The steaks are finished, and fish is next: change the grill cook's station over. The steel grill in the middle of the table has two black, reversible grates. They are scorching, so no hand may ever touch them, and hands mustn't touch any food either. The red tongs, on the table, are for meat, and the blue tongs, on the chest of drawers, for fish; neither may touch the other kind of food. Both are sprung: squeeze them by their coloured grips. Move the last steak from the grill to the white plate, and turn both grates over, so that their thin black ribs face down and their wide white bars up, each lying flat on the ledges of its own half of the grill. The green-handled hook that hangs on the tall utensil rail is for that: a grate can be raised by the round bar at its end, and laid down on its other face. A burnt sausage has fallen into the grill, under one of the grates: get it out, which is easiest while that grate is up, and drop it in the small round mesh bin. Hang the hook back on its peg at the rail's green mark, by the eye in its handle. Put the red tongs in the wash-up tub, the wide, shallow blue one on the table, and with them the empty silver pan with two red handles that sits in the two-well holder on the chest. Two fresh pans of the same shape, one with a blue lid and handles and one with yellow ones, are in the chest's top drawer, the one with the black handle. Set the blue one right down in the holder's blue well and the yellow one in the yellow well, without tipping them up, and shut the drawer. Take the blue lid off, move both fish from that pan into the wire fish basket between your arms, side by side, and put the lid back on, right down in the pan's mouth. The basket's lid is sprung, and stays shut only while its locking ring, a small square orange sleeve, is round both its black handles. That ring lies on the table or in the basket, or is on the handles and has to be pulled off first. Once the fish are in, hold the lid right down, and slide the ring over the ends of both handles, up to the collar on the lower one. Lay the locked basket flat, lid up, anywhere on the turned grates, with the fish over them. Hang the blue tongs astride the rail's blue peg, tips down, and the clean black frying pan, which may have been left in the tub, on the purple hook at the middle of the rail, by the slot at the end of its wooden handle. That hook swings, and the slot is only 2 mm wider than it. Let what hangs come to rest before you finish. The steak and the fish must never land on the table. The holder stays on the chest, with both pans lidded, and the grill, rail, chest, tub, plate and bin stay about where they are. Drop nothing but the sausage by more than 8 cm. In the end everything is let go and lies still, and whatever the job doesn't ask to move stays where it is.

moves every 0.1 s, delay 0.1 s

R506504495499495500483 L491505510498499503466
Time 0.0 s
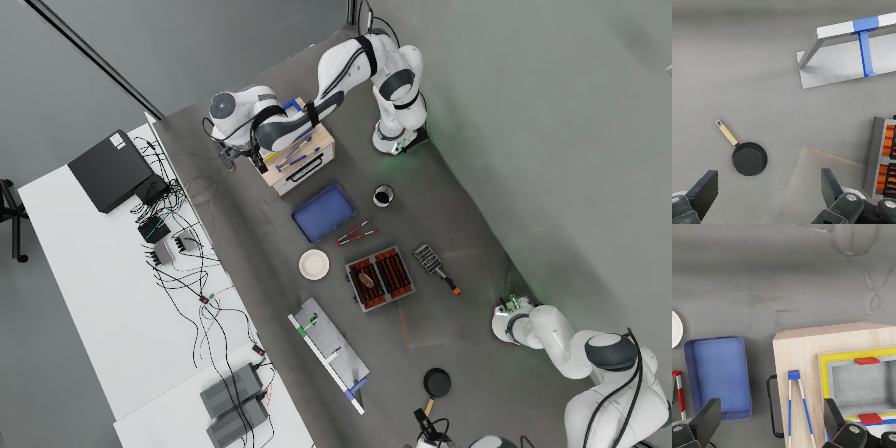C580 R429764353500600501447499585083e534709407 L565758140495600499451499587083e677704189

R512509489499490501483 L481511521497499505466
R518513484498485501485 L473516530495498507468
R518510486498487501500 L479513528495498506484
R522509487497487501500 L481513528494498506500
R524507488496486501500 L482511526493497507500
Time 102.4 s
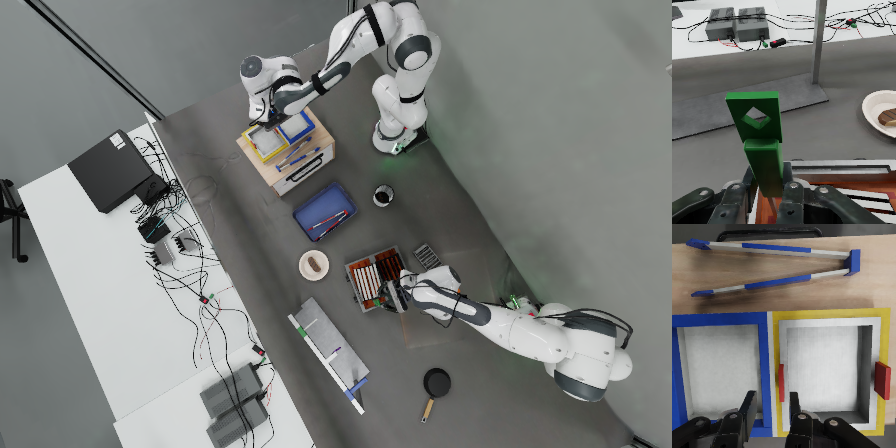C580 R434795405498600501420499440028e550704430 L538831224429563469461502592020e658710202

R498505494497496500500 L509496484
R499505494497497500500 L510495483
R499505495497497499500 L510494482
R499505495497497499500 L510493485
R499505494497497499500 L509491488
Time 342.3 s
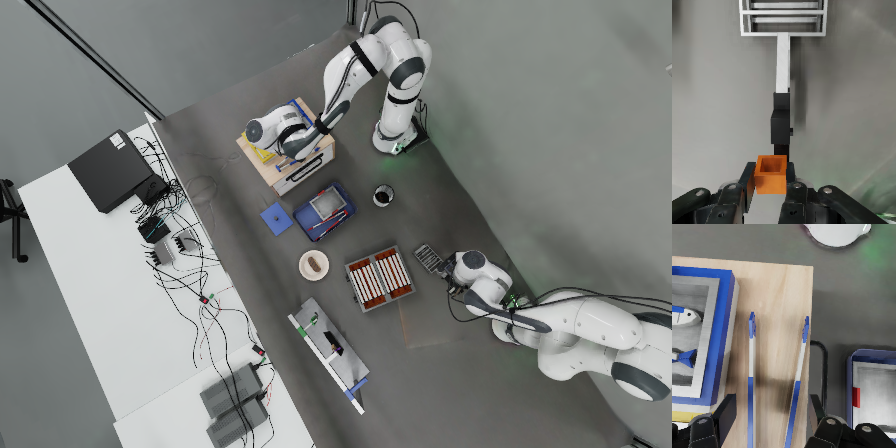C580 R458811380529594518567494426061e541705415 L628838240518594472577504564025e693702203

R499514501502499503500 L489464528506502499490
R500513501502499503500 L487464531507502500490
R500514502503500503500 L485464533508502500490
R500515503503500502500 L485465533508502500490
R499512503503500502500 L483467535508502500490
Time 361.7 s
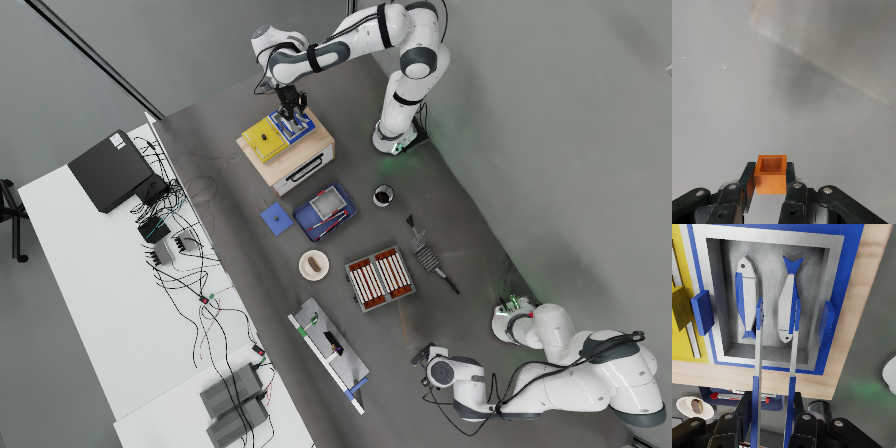C580 R461795407527589464572505569034e558703423 L601845152521594474578501563025e675704190

R501501503
R501501503
R501501503
R501501503
R500501503
R500501502
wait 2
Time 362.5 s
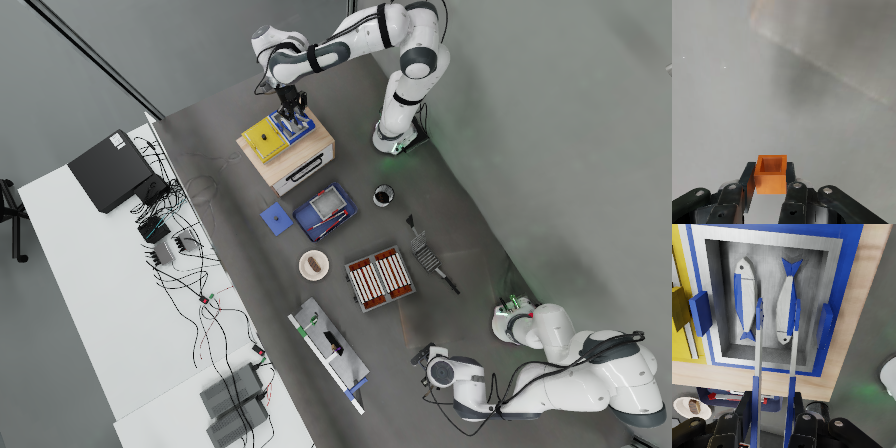C580 R461795408528590465571505570034e558703423 L601845152521594474578501563025e675704190

hold
R501502501
R503504502
R505505502
R506506502
R505504501
R503502501
R502503500
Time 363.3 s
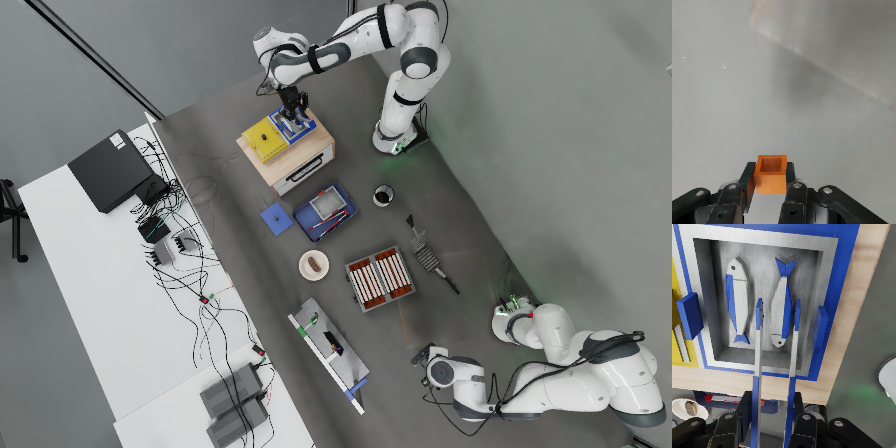C580 R463797408528590465571505570034e559703423 L601845152521594474578501563025e675704190

R501505500
R501507500
R501508500
R500509500
R500508500
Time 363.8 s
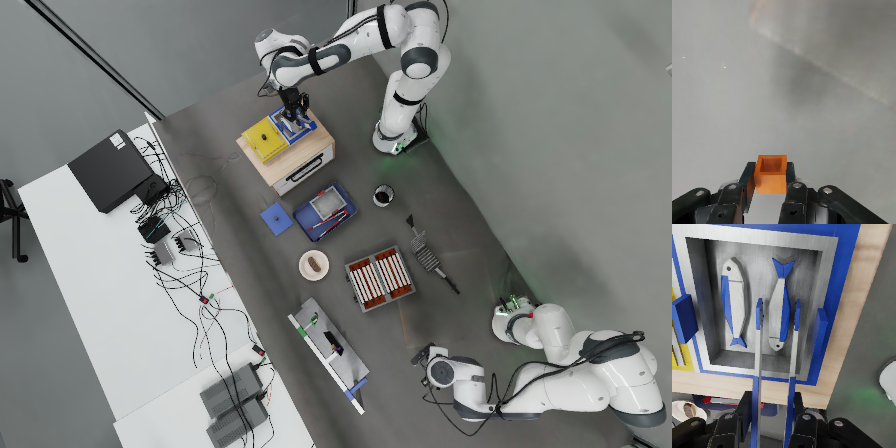C580 R463800408527590465571505570034e559703423 L601845152521594474578501563025e675704190

R499506500
R499503500
hold
hold
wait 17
R499500499500500500466
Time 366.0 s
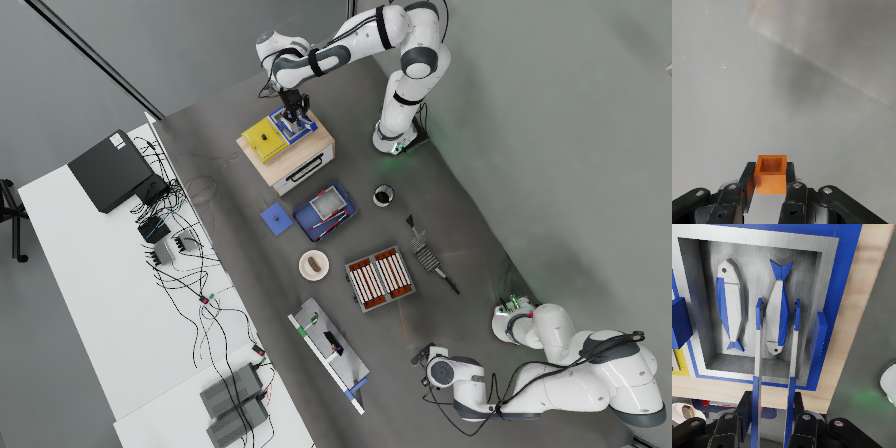C580 R463801408527590466571505570034e559703423 L601845152521594474578501563025e675704190

R499500499500500500466
R500500499500500500468
R500500500500500500470
R500500500500500500470
R500500500500500500470
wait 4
R500495500
R500490500
R500485500
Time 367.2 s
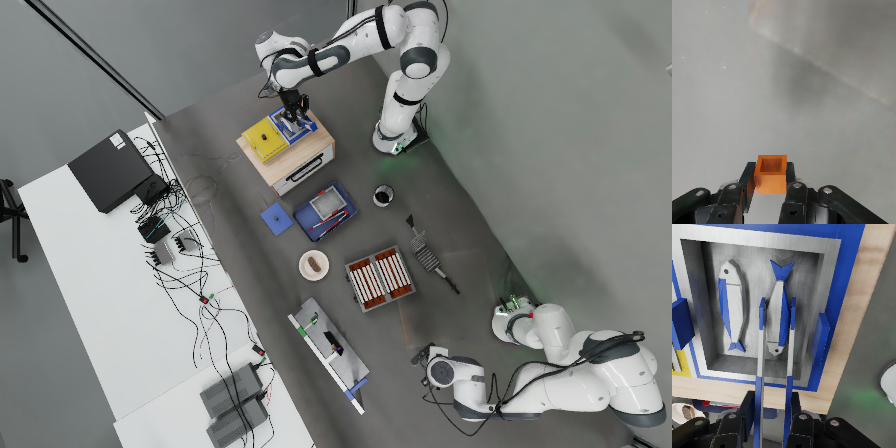C580 R462801408527590466571505570029e559703423 L601845152521594474578501563025e675704190

R502481500
R504477500
R505475500
R506469500
R506463500
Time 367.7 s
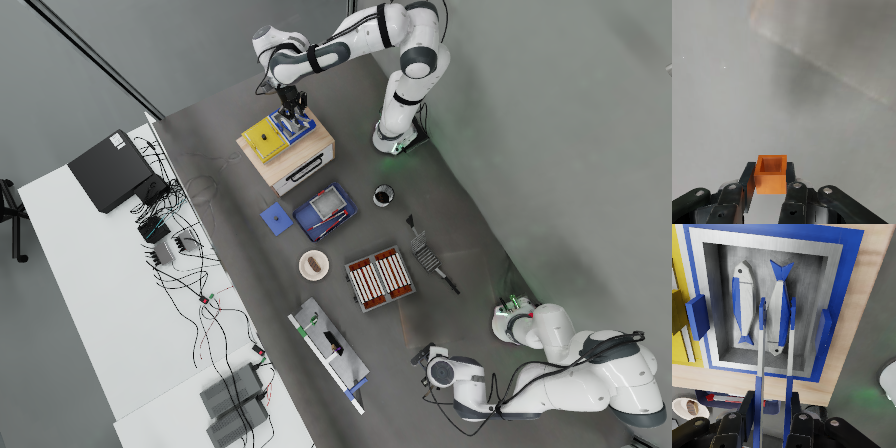C580 R461795408527590465570506571029e559703423 L601845152521594474578501563025e675704190

R507457500
R508453501
R509464501
R510476501
R510487501
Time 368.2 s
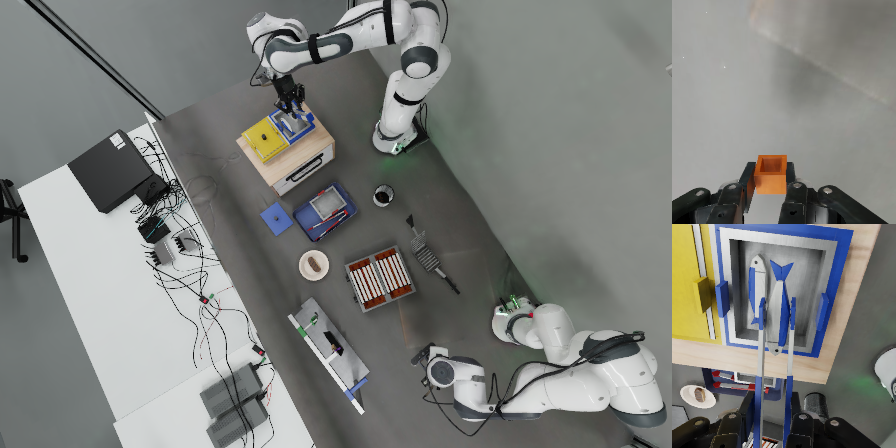C580 R460783408527589464570507571029e559703423 L601845152520594474578501563025e675704190

R511493500
R511494500
R511494501
R511494501
R511494501
R510494501
R510494501
R509495500
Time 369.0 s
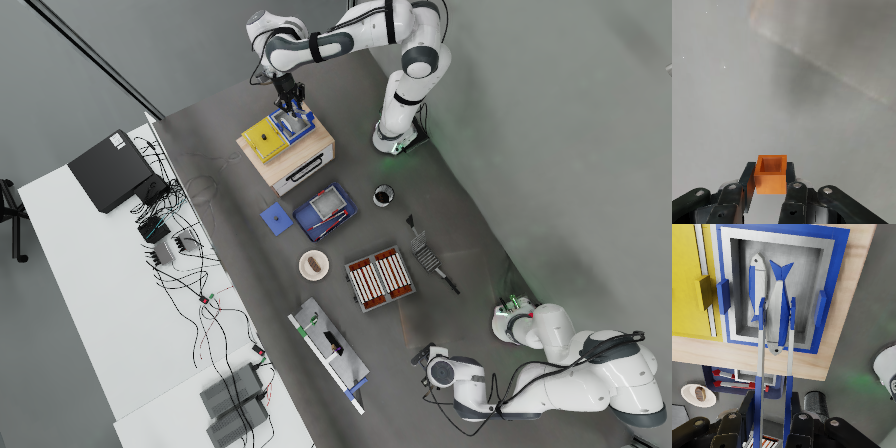C580 R461782409528589465571506571029e560703423 L601845152521594474578501563025e675704190

R508495500
R508495500
R508495501
R508495501
R508495501
R508495501
R508495500
R507496500
R506497500
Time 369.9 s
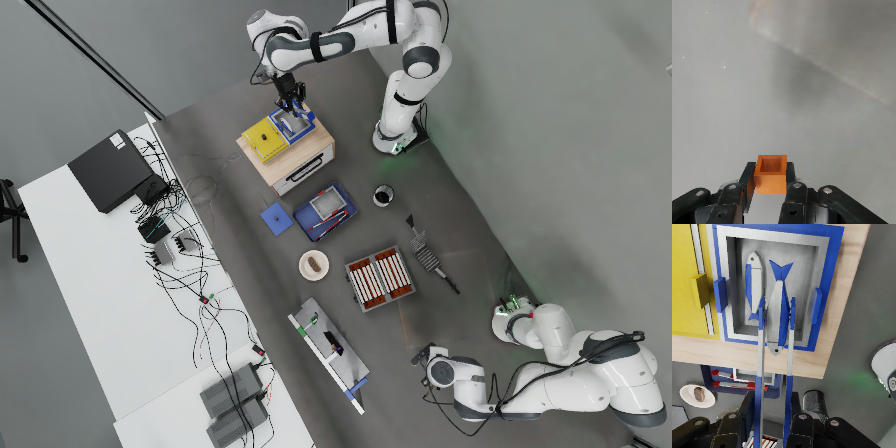C580 R462781409528590465571505570029e561703423 L601845152521594474578501563025e675704190

R505500500
R504501500
R504502500
R504502500
R504502500
R511500487501492499490
R519498475501483499490
R525495465500476499490
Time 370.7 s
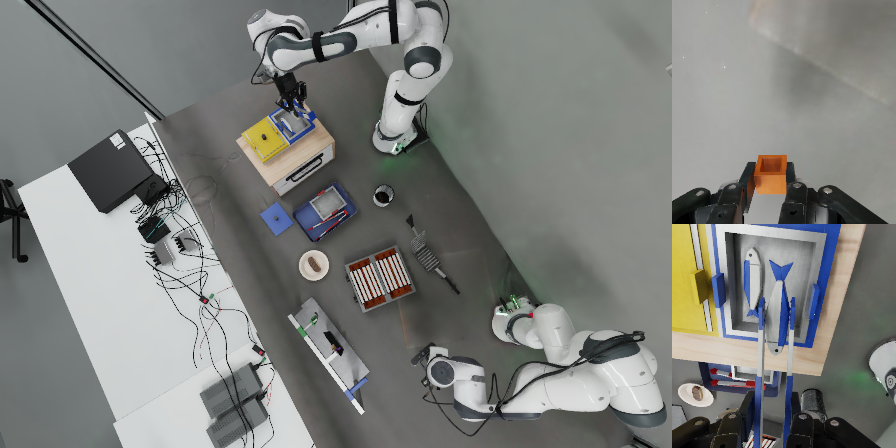C580 R464781407530589467568504573029e562703423 L601845152521594474578501563025e675704190

R526494461500472500490
R526492461500471500490
R524492463500471500490
R523491463500470500490
R522492464499470500490
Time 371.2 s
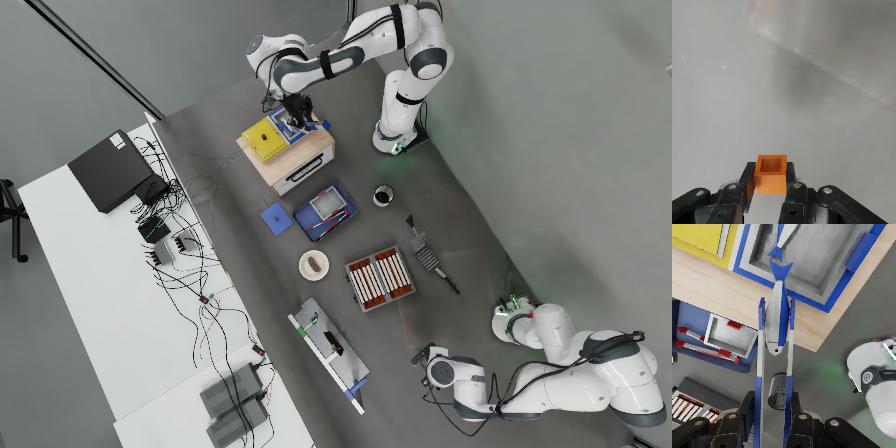C580 R475778391541589480539503592029e563703422 L601845152520594474578501563025e675704190

R522492463499470499490
R521492463499470499490
R520492463499470499490
R519493463499470498490
R518494463500470498490
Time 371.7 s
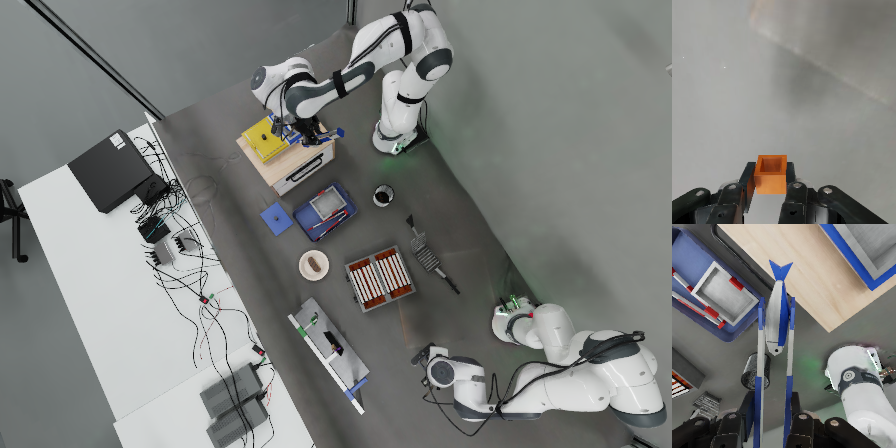C580 R486775376546589496504502600029e563703421 L601845152520594474578501563025e675704190

R517495462500469497490
R517497462500469497490
R517499462499469497490
R517500463499469497490
R517500464499469497490
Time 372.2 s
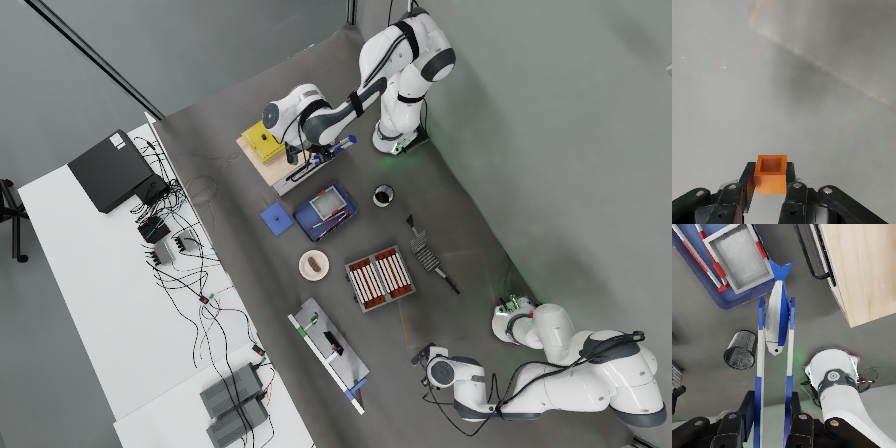C580 R496773363545588514468501595029e562703419 L601845152520594474578501563025e675704190

R518501465500469497490
R519501465500469497490
R520502466500469497490
R520503467500470497490
R521504468500470497490
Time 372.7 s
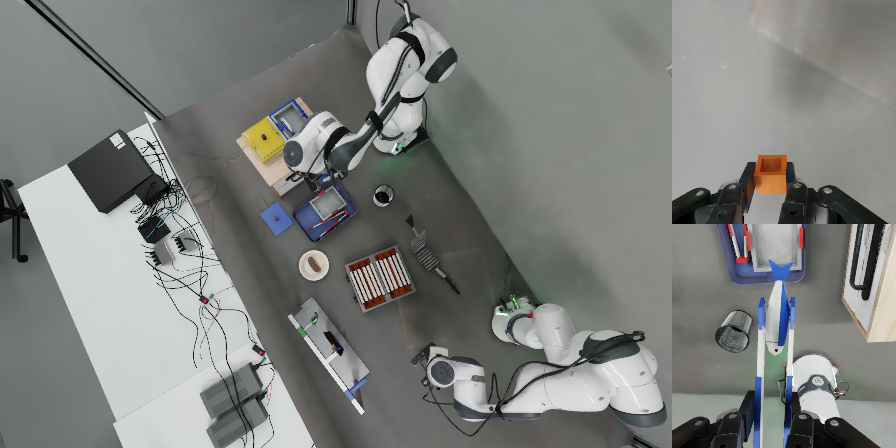C580 R506773352536588530436500577029e561703416 L601845152520594474578501563025e675704190

R521505468500469497490
R522505468500469496490
R523505467500469496490
R523505466500469496490
R523506466500469497490
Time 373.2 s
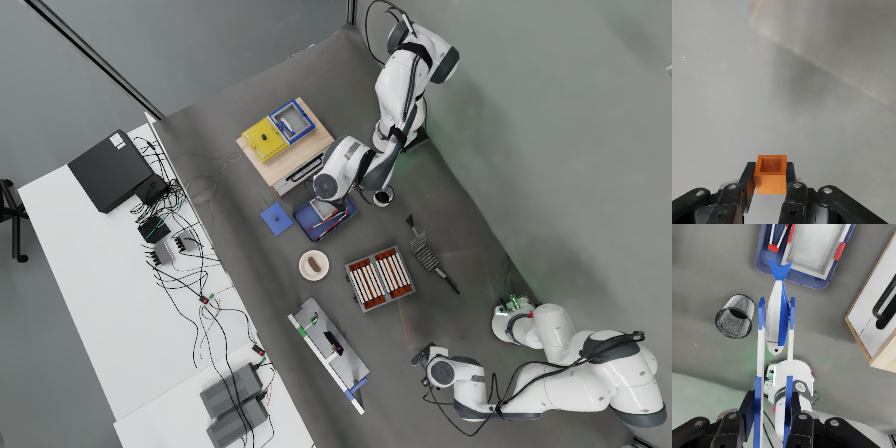C580 R517774342523588542413499549029e561703413 L601845152520594474578501563025e675704190

R523507465500470497490
R524508464500470497490
R525512461500472496490
R525515459500473496490
R518514465500480496490
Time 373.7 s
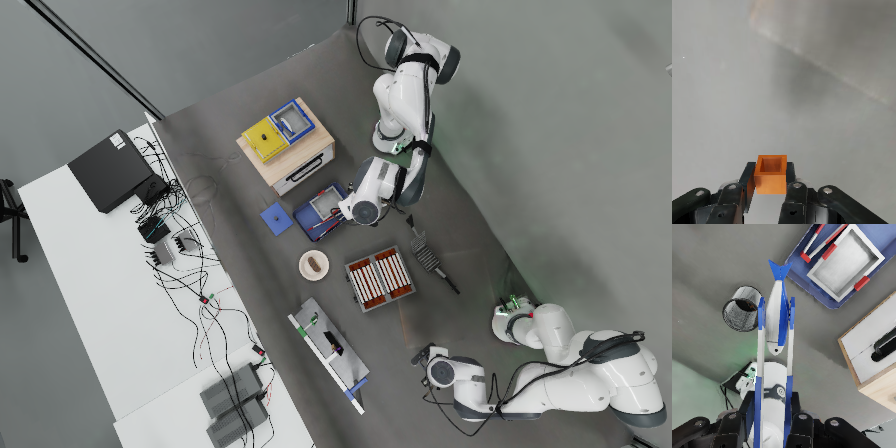C580 R529776332506588548401498517029e560704409 L601845152520594474578501563025e675704190

R517518465500482495490
R518521463501483495490
R518521463501484495490
R522524461501485495490
R524527459501486495490
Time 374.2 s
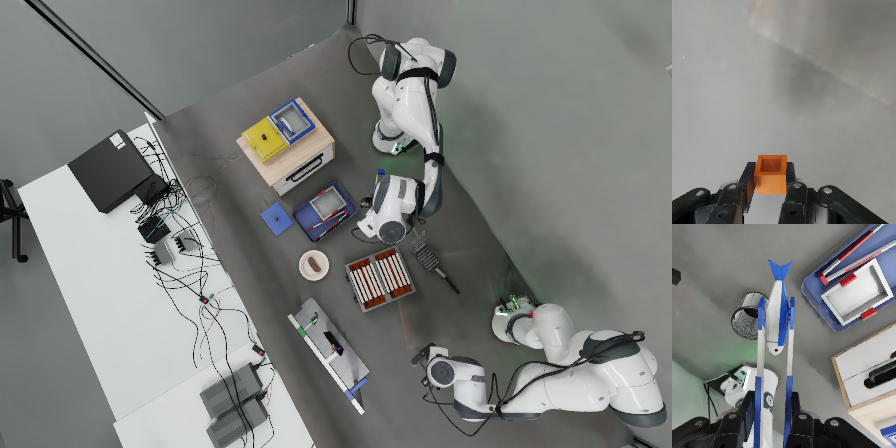C580 R537782322497587550400498498029e556706402 L601845152520594474578501563025e675704190

R525528458501486495490
R519523466501490495490
R521523465501491495490
R522524463501491496490
R526527460501490496490
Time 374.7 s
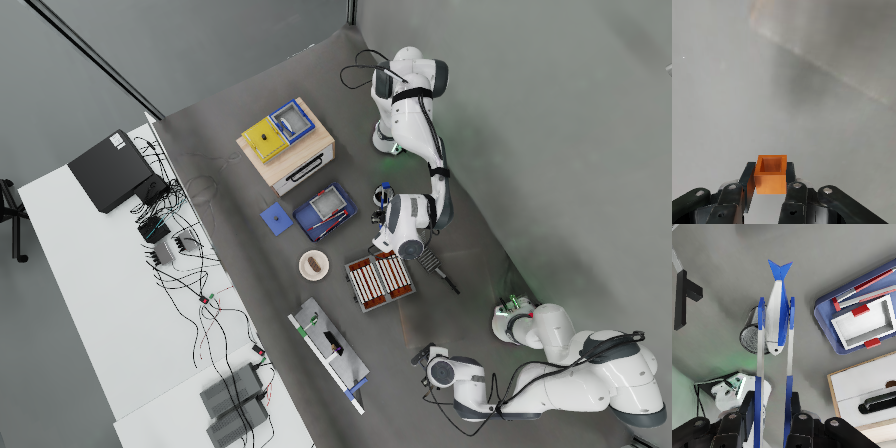C580 R545790313491586551401500483029e551709393 L601845152520594474578501563025e675704190

R523524465501492496490
R525526464501492495490
R525527463501492495490
R528528460501491495490
R524524466501493495490
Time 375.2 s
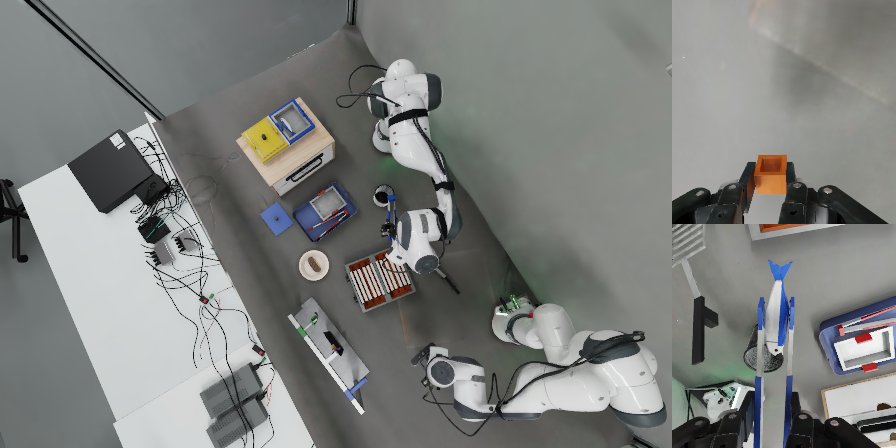C580 R553797303486585550404500472029e549715382 L601845152520594474578501563025e675704190

R526525465501493495490
R527526465502492495490
R529527462502491495490
R525523469502493496490
R526525469503493495490
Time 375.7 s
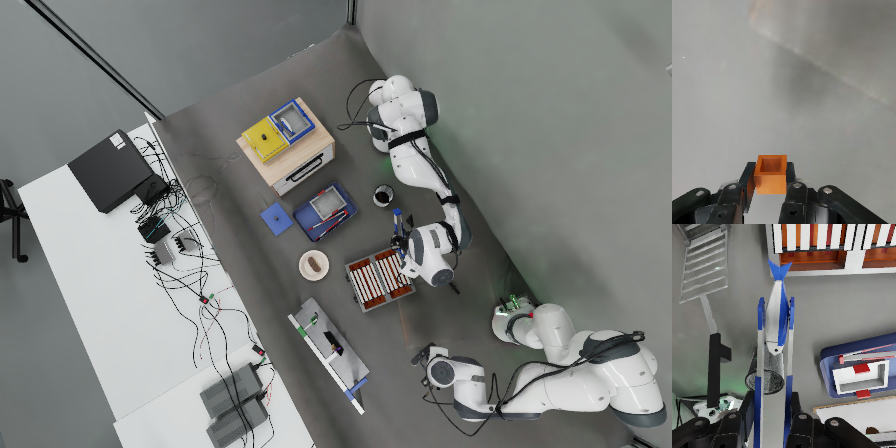C580 R562806293480585549408501462029e549723371 L601845152520594474578501563025e675704190

R526526468503493495490
R528528465503491495490
R523524470503493495490
R524526470504492495490
R524527469504491495490
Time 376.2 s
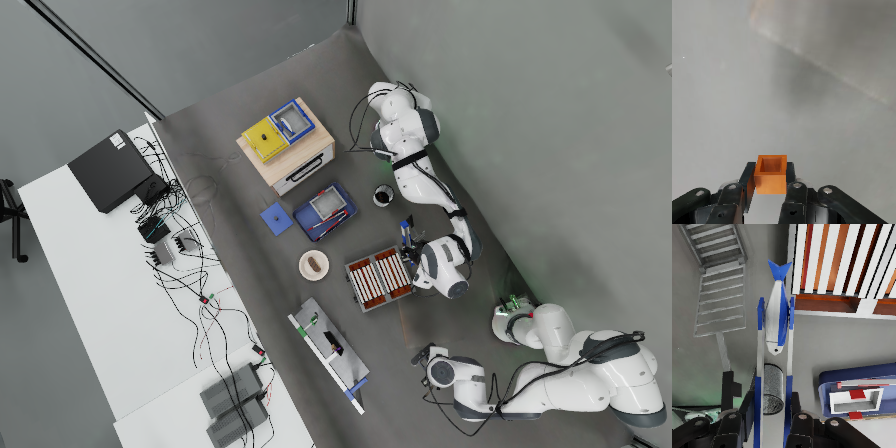C580 R571813283476585548411501454029e553733360 L601845152520594474578501563025e675704190

R526528465504490495490
R523525471504492495490
R527527473504492494490
R529529475504492494490
R526527478504492494490
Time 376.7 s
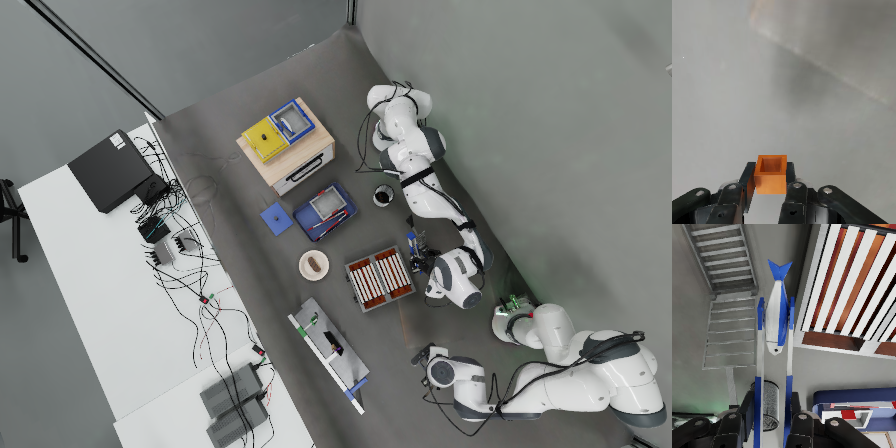C580 R580820274471584546417502445029e562746351 L601845152520594474578501563025e675704190

R532525489504494495490
R536524500504496495490
R527518503503497495490
R525515509502498496490
R524513512502500496490
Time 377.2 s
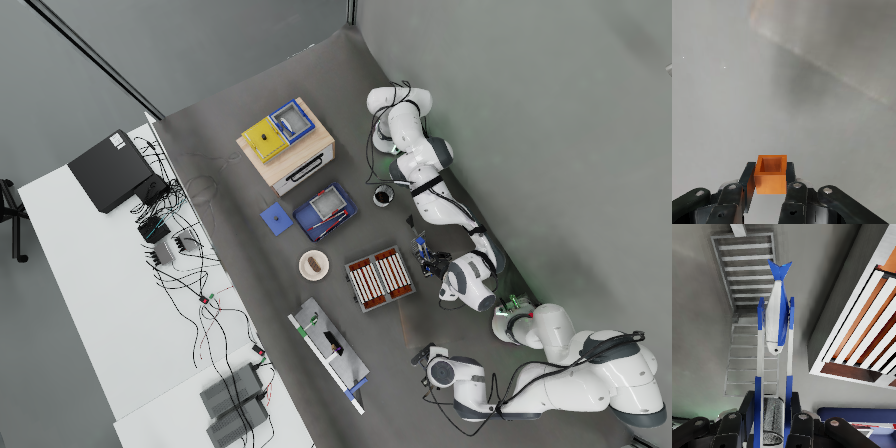C580 R592826273469583546420503440029e570754348 L601845152520594474578501563025e675704190

R525513514502501495490
R520512513502501495490
R520511514502501495490
R518510514502501495490
R518508514502501495490
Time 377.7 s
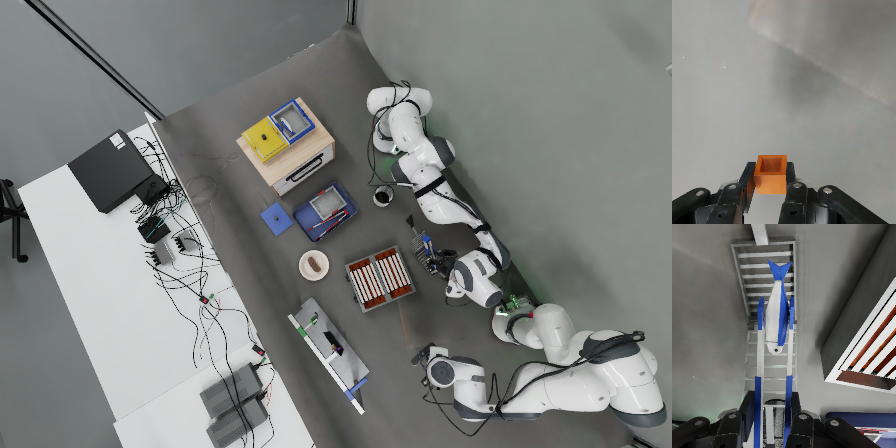C580 R598829276468583546420503440029e572754348 L601845152520594474578501563025e675704190

R517507514502501495490
R516505514502501495490
R515505514502501495490
R515504514503501494490
R515505514503501494490
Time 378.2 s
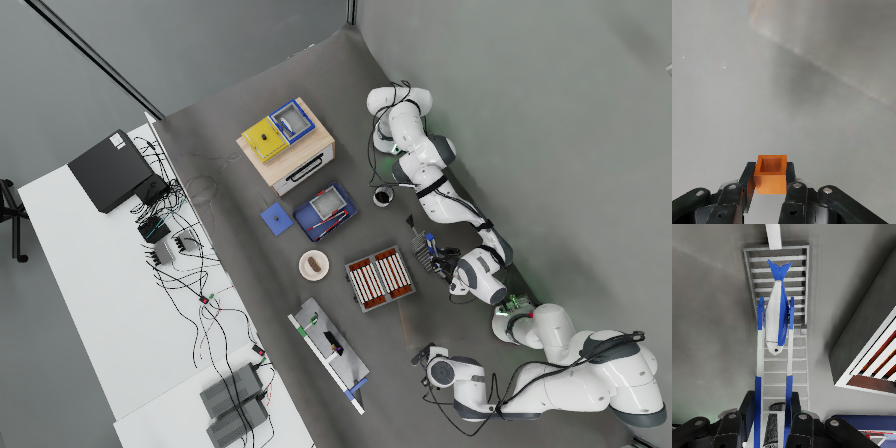C580 R602830278467583545421502439029e572753348 L601845152520594474578501563025e675704190

R514504513503501494490
R512504511503502494490
R510503510503502494490
R509503509503502494490
R508503509503502494490
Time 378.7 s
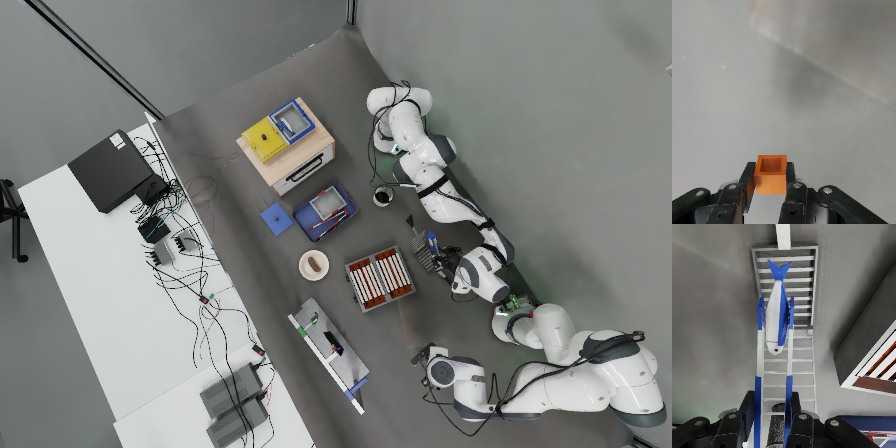C580 R603830279467583545421502439029e572752349 L601845152520594474578501563025e675704190

R508503509503502494490
R508503509503502494490
R508503509503502494490
R508503509503502494490
R506503507502501495490
R502502505501501497490
R500500503
R501499503
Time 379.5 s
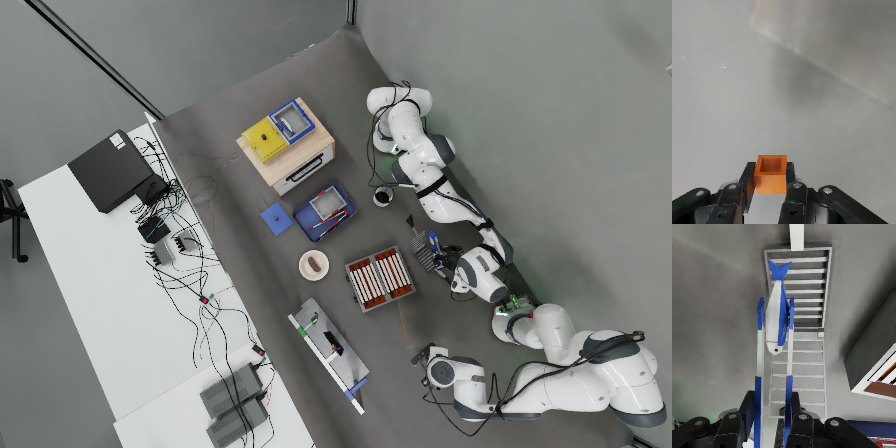C580 R605831280471583547420507440029e571752349 L601845152520594474578501563025e675704190

R502499502
R502499502
R501500501
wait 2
R500508503
R499516505
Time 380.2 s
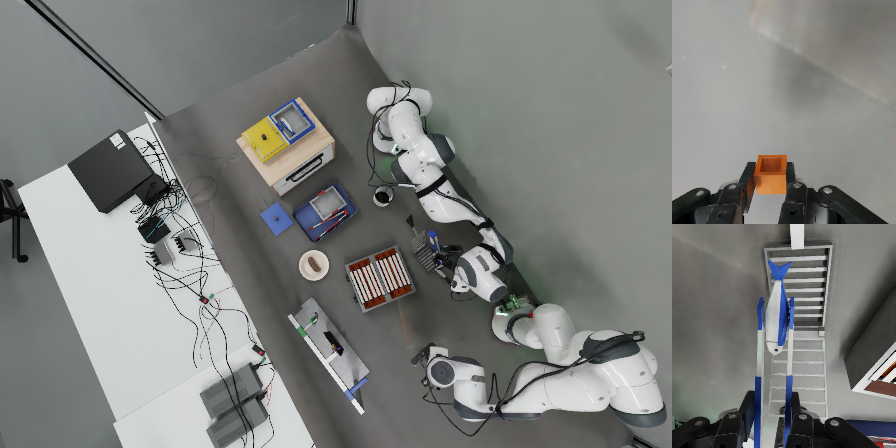C580 R605831281471583547420507440029e570751349 L601845152520594474578501563025e675704190

R498522507
R497522508
R498517508
R498513506
R499510505
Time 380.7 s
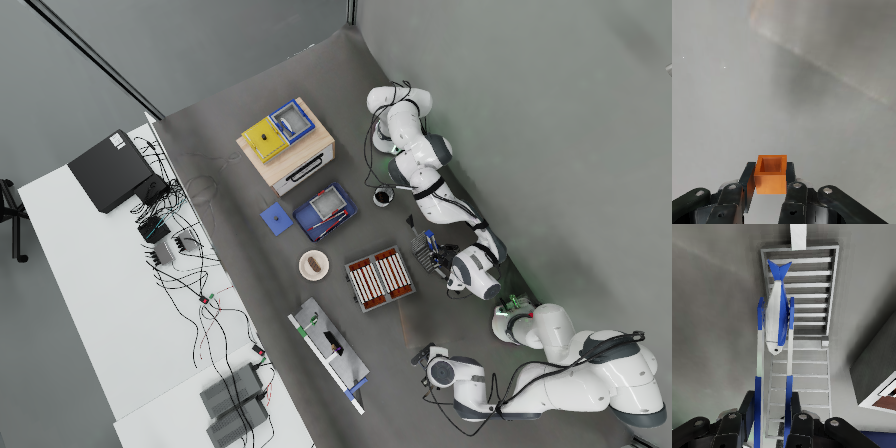C580 R604839283472583548420507440029e568751348 L601845152520594474578501563025e675704190

R499508504
R499506503
R499506502
R499507502
R499507502
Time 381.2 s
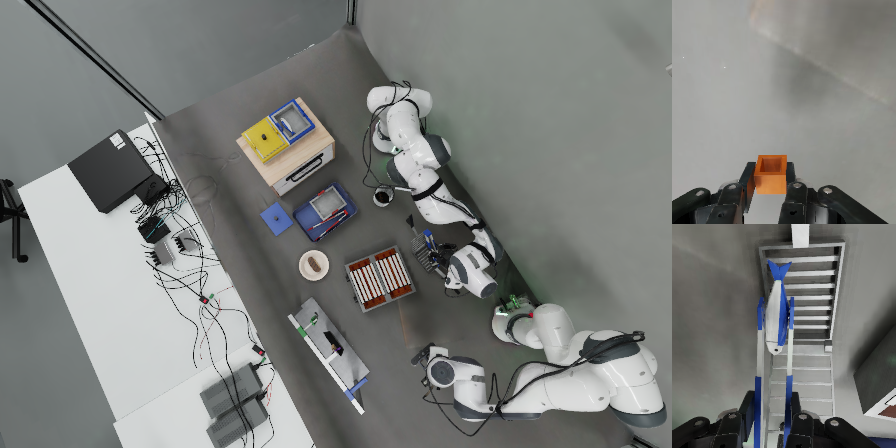C580 R604843284472583548420507440029e567751348 L601845152520594474578501563025e675704190

R499505501
R499502500
hold
hold
hold
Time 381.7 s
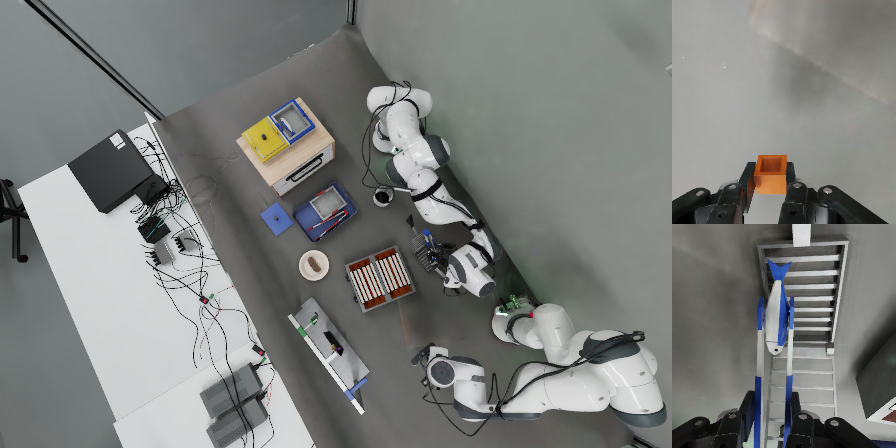C580 R603844284472583548420508441029e566751348 L601845152520594474578501563025e675704190

R499501498500499499490
R498502497500498499490
R496504496500497499490
R495506496500496499490
R494507495500495498490
R493508494500494498490
R493507495500494499490
R494505495500495500490
R495507495500496500490
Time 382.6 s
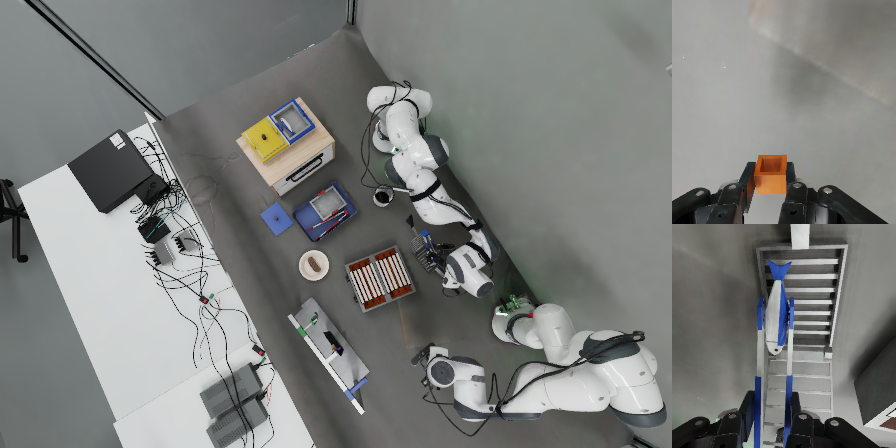C580 R602845284473584548421509439029e565751348 L601845152520594474578501563025e675704190

R496510495500496500490
R496511495500496500490
R495514495500496500490
R495515494500496500490
R495515494500496500490
R496513493500496500490
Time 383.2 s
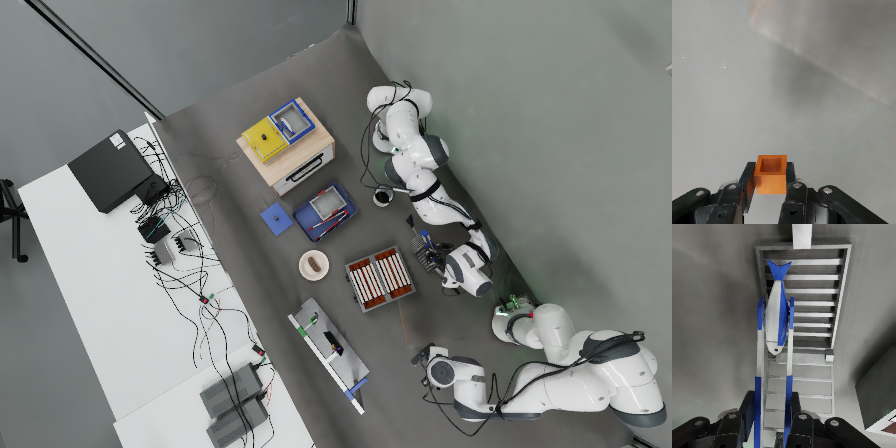C580 R602847284473584548421509439029e565751348 L601845152520594474578501563025e675704190

R496511493500496500490
R496510493500496500490
R496509493499497501490
R496509493499497501490
R496509493500497501490
R495508493500497501490
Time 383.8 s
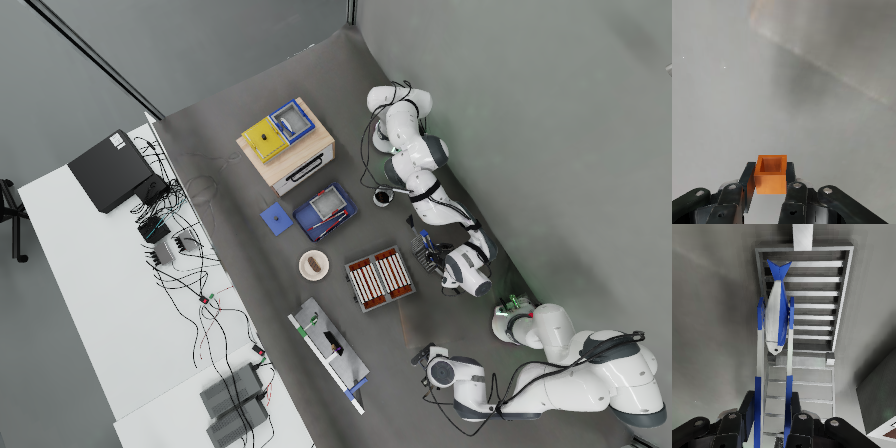C580 R602848284473584548421510439029e565752348 L601845152520594474578501563025e675704190

R496508493500497501490
R496508493500497501490
R496508493500497501490
R496508493500497501490
R496508493500497501490
R497507493500496501490
R498505493
R501502494
R502499495
R502498495
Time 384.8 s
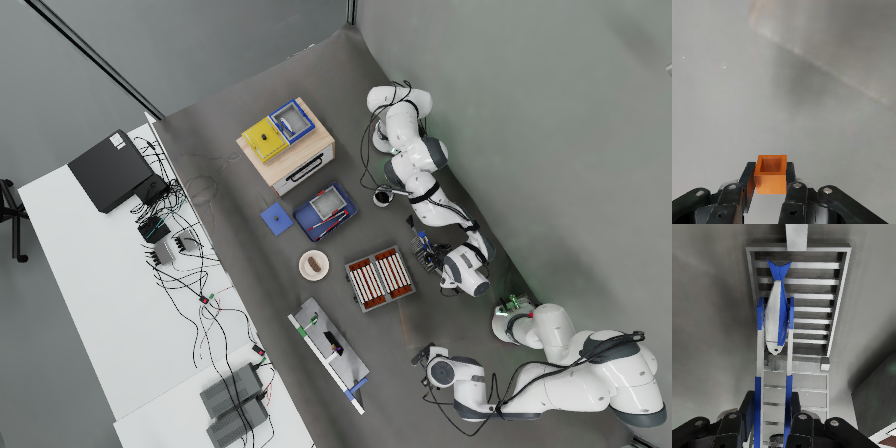C580 R601850284471583547423509437029e565753347 L601845152520594474578501563025e675704190

R502498496
R501498496
R501498496
R501498496
R501498496
R501498496
R501498496
R501499497
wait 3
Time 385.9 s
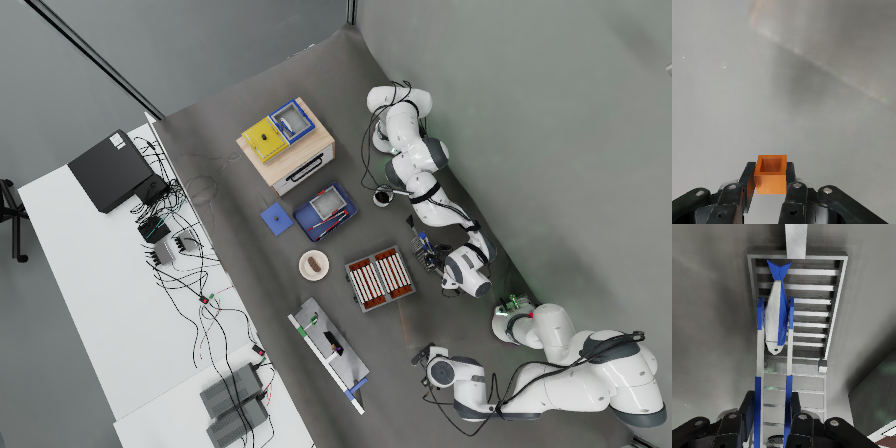C580 R602850282471584546424509436029e566754347 L601845152520594474578501563025e675704190

hold
hold
hold
hold
hold
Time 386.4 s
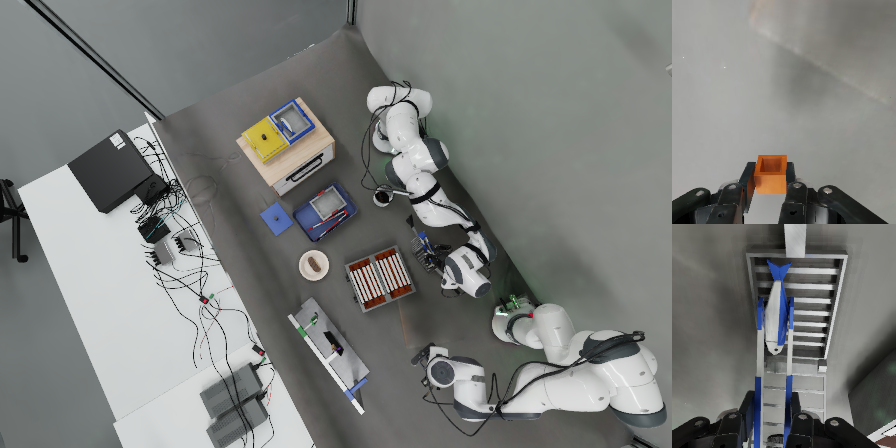C580 R601850283471583547423509436029e566754347 L601845152520594474578501563025e675704190

R500500500500500500514
R500500500500500500508
R500500500500500500508
hold
hold
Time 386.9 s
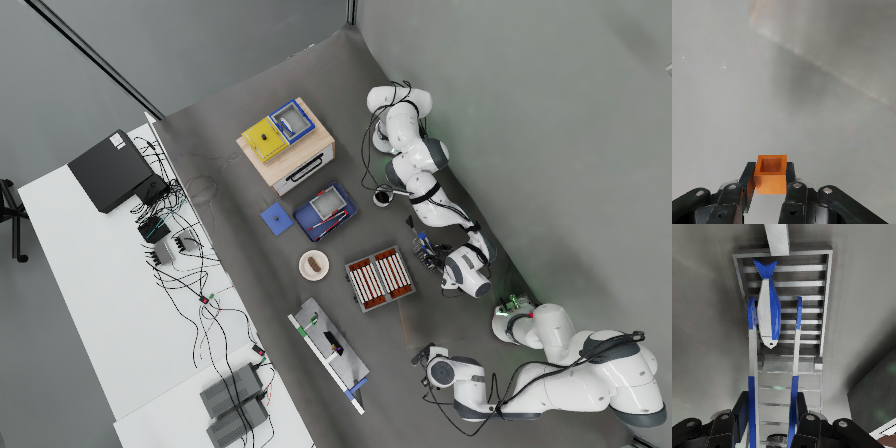C580 R601850282471583547424509436037e566754347 L601845152520594474578501563025e675704190

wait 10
R500494500
R501488499
R501482498
R502478498
R506470497500502499500
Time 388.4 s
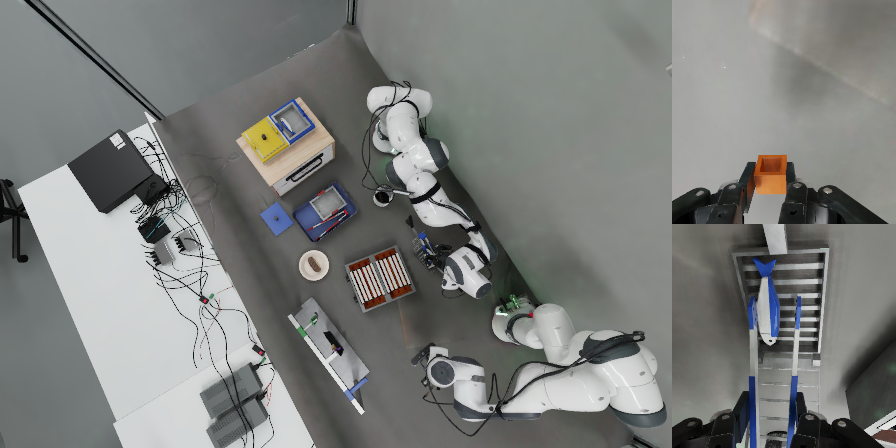C580 R601848282470583547423509436037e567754347 L601845152520594474578501563025e675704190

R509464496500503500500
R511457494501504500500
R513454492501505500500
R500461487501505499500
R487472482501504497500
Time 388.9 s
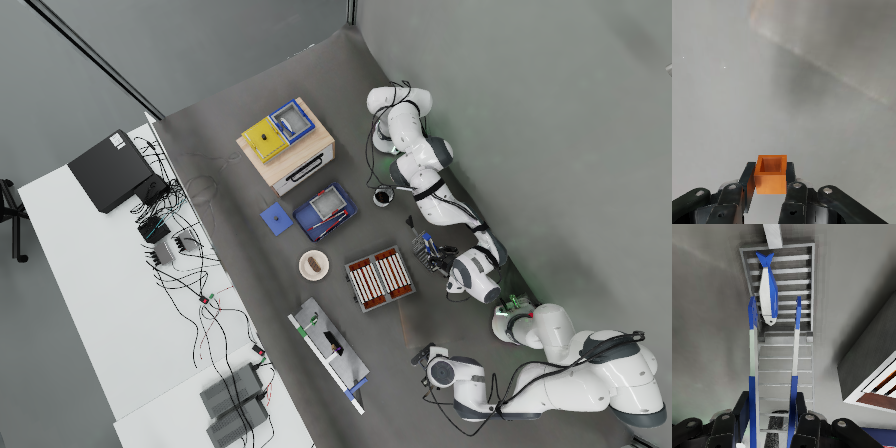C580 R601833279469582547422506438037e570755347 L601845152520594474578501563025e675704190

R478484480501503497500
R470491478501503497500
R467492477501503497500
R466491476
R478494481
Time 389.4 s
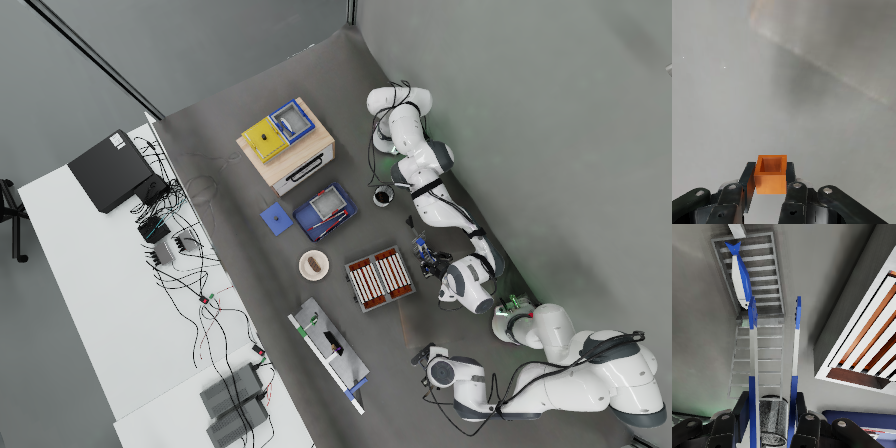C580 R589826272472582550420509441037e572760346 L601845152520594474578501563025e675704190

R477492488
R474489496
R470485500
R465478510
R465474520497499501500
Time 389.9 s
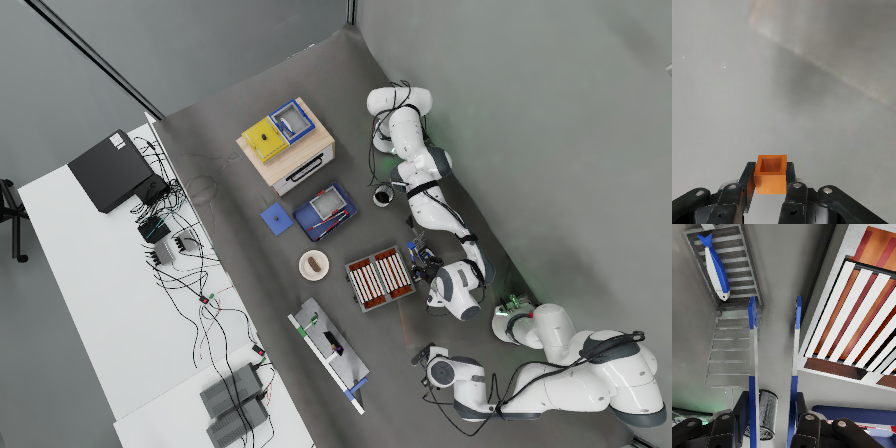C580 R579824269475583551419510443037e570761346 L601845152520594474578501563025e675704190

R465471531497498502500e448416535
R475476532498499503500
R477477540
R479480543
R477481545
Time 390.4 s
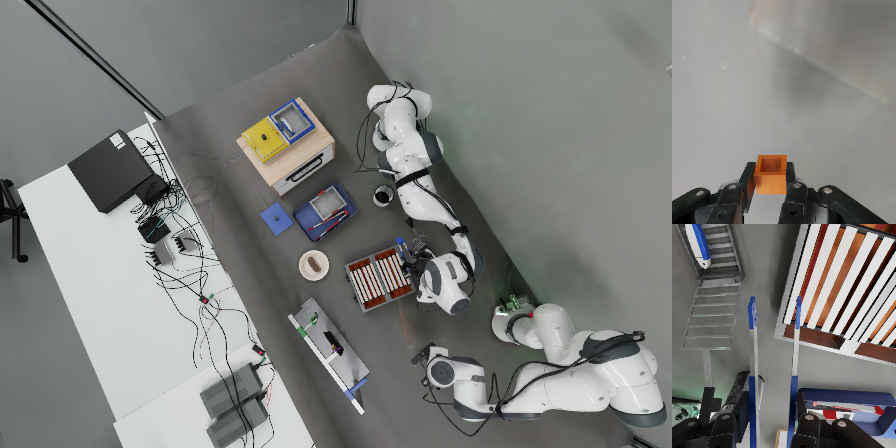C580 R568815274473583548420508440037e557744352 L601845152520594474578501563025e675704190

R482486538
R480485539498503500500
R479484541498503500500
R476481544497502500500
R481484538
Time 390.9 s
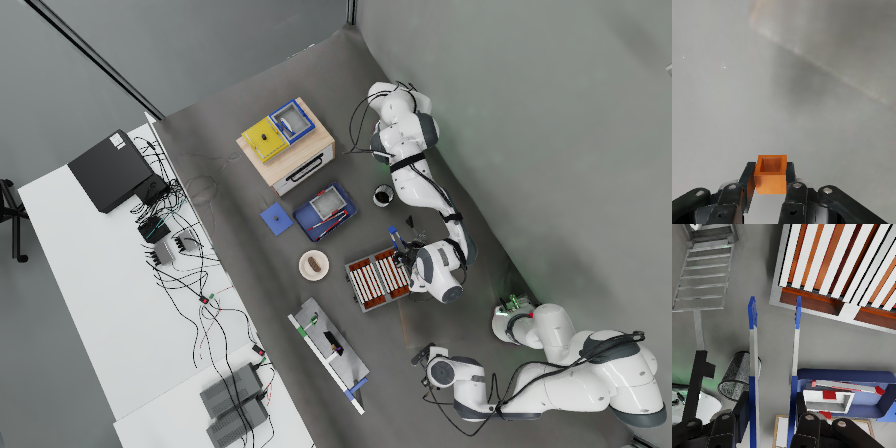C580 R559809284473583548419507441037e551731362 L601845152520594474578501563025e675704190

R480483540
R479483542498501499500
R476482544
R481487537
R480486538498502500500
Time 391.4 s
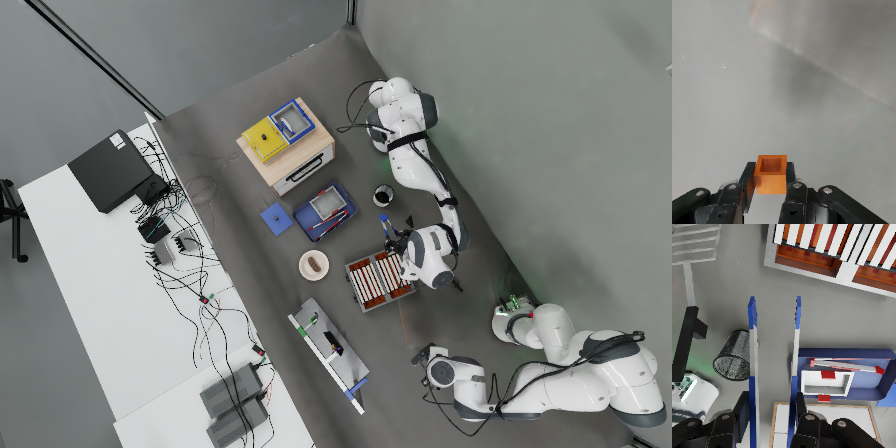C580 R550801294473584547419507442037e548720374 L601845152520594474578501563025e675704190

R479485540497502500500
R477483543497502500500
R482487537497502499500
R481486538497502500500
R479486539497502500500
